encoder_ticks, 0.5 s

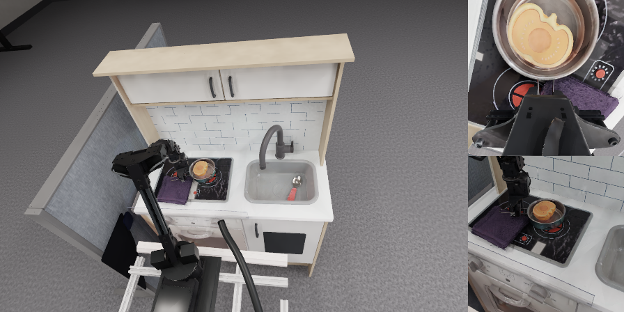R joints 17 22 20 2 47 81, 314 99 33, 1 0 -100, -90 -43 -1, 19. Camera -192 -258 764, 62 19 -76, 14 -98 -13
2243,2295,2276,2066,2583,2964,19

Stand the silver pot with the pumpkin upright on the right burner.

2222,2236,2318,2064,2599,2817,0
